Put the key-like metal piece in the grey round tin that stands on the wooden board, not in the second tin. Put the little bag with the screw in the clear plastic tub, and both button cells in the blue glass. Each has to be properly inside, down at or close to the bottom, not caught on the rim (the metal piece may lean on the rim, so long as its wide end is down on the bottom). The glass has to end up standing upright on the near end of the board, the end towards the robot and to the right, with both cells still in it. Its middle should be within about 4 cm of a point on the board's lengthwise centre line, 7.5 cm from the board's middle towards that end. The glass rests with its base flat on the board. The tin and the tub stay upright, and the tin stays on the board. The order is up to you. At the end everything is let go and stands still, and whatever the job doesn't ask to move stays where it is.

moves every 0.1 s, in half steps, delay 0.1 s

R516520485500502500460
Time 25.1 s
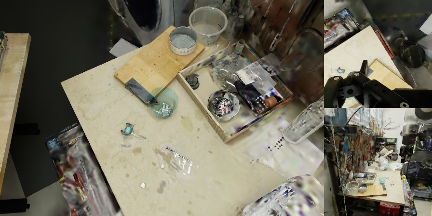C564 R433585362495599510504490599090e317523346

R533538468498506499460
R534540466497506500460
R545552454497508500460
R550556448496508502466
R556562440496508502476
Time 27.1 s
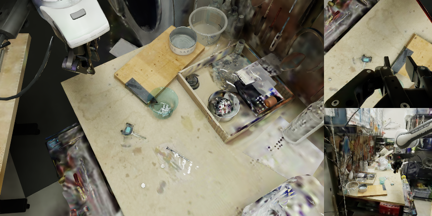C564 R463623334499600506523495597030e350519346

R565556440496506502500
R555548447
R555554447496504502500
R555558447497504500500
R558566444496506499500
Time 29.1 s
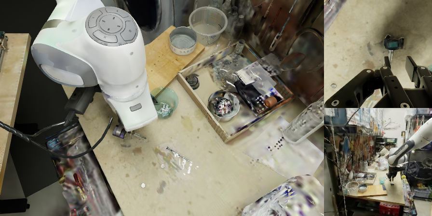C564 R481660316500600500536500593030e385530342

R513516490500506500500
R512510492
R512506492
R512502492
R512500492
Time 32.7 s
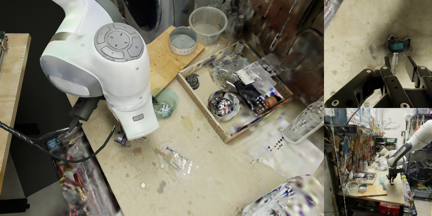C564 R481665314498600500539500592030e388532341

R510526498
R510526498
R510526498
R510526498
R510524498
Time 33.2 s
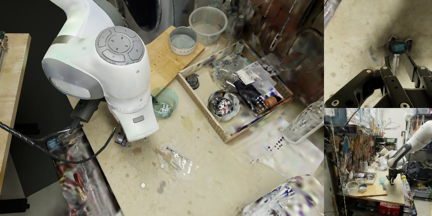C564 R481667314498600500540501592030e389533341

R510524498
R510522498
R510520498
R511518499
R511518499
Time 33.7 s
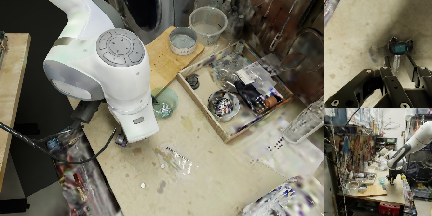C564 R481668314498600500540501592030e390533341

R508516499
R504512498
R500500500
hold
hold
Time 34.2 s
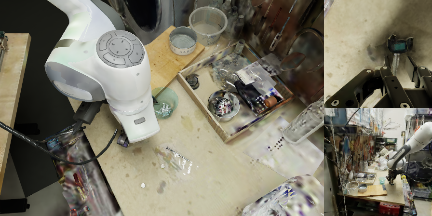C564 R482669314499600500540500592030e391534341

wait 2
R499502502
R499504502
R497504500
R497506500500500500470
R497506500502500501470
R497504500502500501474
R496504502500500503484
R496504502500500503491
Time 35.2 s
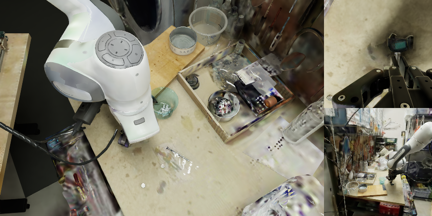C564 R483669314500600500540500592010e390533341

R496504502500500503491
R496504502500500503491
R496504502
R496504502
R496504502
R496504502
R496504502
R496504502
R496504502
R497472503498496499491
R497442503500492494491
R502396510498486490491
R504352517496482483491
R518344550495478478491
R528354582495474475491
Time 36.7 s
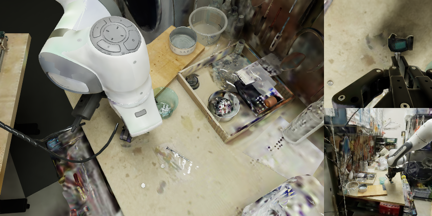C564 R486657316506600499534499594010e386530342

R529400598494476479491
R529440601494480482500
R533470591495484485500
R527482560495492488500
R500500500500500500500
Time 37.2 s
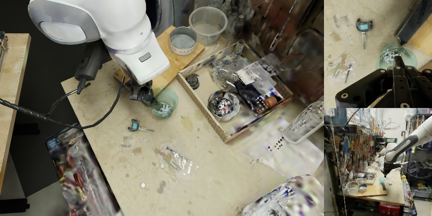C564 R492646335515599500521497598000e378526345

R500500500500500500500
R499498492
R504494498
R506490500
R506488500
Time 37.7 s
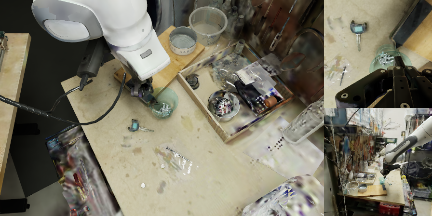C564 R491647335514599500521497598000e379526346

R507486501
R507486501
R521486476500504500533
R534484450500508500533
R545486426502514504529
R552492408502516507519
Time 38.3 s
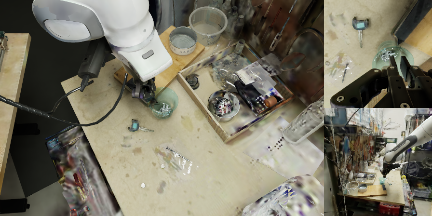C564 R493646332514599500523497597019e379527345

R558498405501516508509
R561504404501516508500
R564506407502516510500
R564508410502516510500
R563524414502518510500
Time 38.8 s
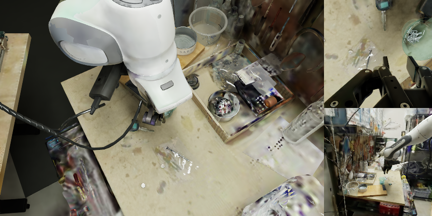C564 R501644314510600499535497594034e388532341

R560542417502520510500
R556554425502522510500
R547572442502524510500
R537578460502522510500
R528574477501520508500
